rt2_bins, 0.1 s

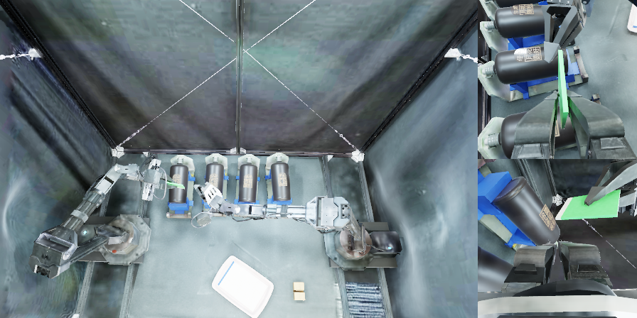R 178 163 196, 50 79 -34, 21 27 94, 0. L 170 244 231, 0 -81 -59, -97 13 -19, 3. Camera -227 -1 1260, 45 0 -89, 2 -100 1

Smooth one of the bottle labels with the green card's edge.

0 130 143 126 128 128 128 255 134 131 126 124 129 131 255
